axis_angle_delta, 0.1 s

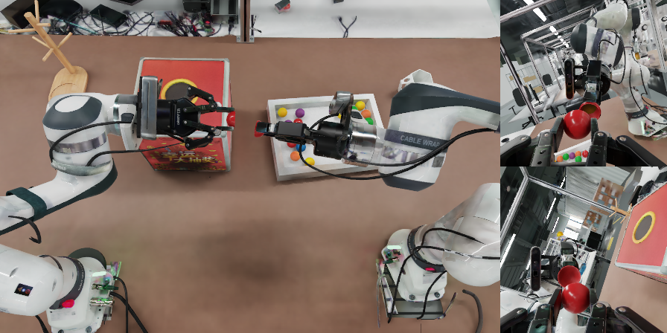R 244 -44 463, 30 95 -8, 33 -18 -92, 34. L 268 30 474, -8 -100 -5, -94 9 -33, 33. Camera -73 23 1027, 38 -5 -92, -9 -100 2

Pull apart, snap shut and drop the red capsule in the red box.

right position: 0.0 -0.2 0.8; rotation: 0.79 0.62 0.05 1.8; gripper: 0.0
left position: -0.6 1.5 -0.4; rotation: 0.58 -0.63 0.52 1.3; gripper: 0.0
